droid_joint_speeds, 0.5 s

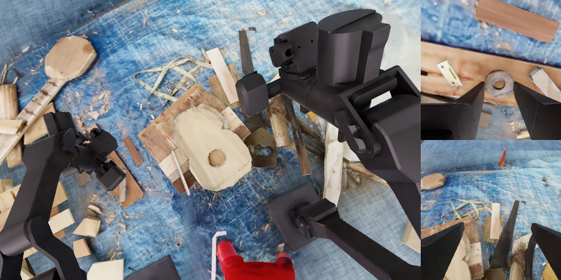R joints -1 69 73 -45 -1 0, 349 -231 326, 75 2 -66, 0 -100 -2, 86. L joints -2 124 85 -52 0 66, 394 219 32, -1 0 -100, -92 -38 1, 34. Camera 203 -36 719, 16 -9 -98, -45 -90 0

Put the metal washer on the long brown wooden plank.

[0.00, 0.00, 0.00, 0.00, 0.00, 0.00, 0.00, 0.00, 0.02, -0.02, 0.04, 0.00, 0.00, 0.68]
